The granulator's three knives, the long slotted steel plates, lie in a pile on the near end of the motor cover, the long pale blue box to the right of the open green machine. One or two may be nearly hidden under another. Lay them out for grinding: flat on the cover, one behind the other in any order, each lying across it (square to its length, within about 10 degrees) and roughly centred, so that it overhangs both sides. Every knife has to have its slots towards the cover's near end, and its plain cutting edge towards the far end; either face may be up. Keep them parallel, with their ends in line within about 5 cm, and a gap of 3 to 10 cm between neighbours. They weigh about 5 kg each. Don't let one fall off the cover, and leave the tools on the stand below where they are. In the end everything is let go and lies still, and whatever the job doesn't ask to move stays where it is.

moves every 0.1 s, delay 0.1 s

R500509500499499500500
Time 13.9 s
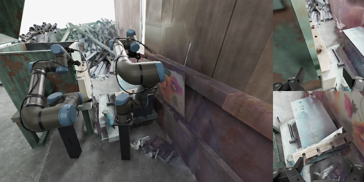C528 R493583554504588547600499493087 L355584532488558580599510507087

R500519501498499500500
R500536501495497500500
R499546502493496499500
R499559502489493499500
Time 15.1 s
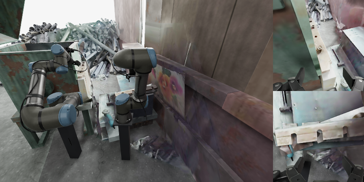C528 R492643556504599509598495520087 L355584532488558580599510507087

R500557502491493497500
R500543501494496497500
R500533501495497498500
R500516500
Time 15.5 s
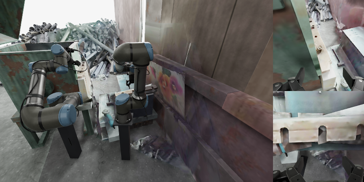C528 R493661556507600501596493527087 L355584532488558580599510507087

R500507500
hold
hold
R499511502
R498522505
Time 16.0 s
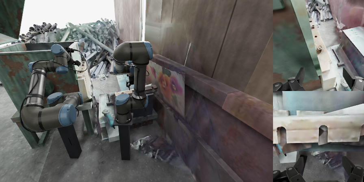C528 R492663557507600500596493528087 L355584532488558580599510507087

R498532505
R499533504
R500528501
R500522501
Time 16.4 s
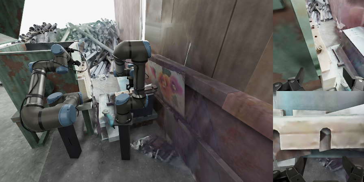C528 R492674558507600500596493528087 L355584532488558580599510507087

R500515500
R500513500
R499508501
R499506503
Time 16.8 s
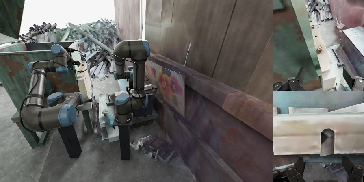C528 R492679558507600500596493528087 L355584532488558580599510507087

R499502505
R499501506
R498499506
R498500506
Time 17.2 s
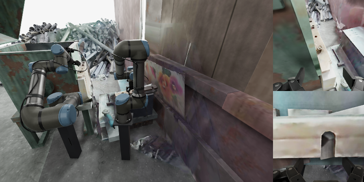C528 R492680559507600500596493528087 L355584532488558580599510507087

R497499507501501500500
R496499508
R493499511501503500500
R492499513501504500500
